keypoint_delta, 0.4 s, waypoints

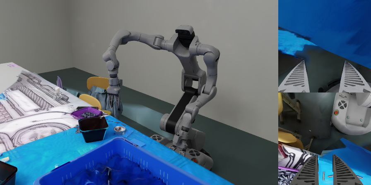R -189 754 1750, 0 100 0, 88 0 -47, 47. L 242 1066 1464, -34 87 -35, -76 -4 65, 119. Base. Camera 826, 0 34 94, 100 0 0

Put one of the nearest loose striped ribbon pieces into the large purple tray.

R500500500504500498496500503 L500500500 B519495519
